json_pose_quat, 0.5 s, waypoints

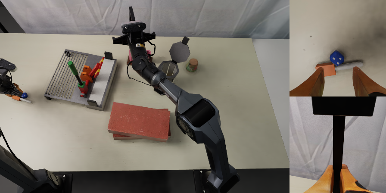R 580 7 246, 97 18 -18, 18 -98 -1, 10. L 380 498 74, 16 -10 -98, -47 -88 1, 40. Camera 0 1 847, 41 -6 -91, -3 -100 5
{"right": {"position": [0.580, 0.007, 0.246], "rotation": [0.061, -0.766, -0.068, -0.637], "gripper": 0.010}, "left": {"position": [0.380, 0.498, 0.074], "rotation": [0.028, 0.966, -0.242, 0.090], "gripper": 0.040}}

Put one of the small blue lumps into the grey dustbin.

{"right": {"position": [0.587, 0.005, 0.236], "rotation": [0.061, -0.766, -0.066, -0.636], "gripper": 0.000}, "left": {"position": [0.380, 0.499, 0.074], "rotation": [0.026, 0.966, -0.241, 0.090]}}
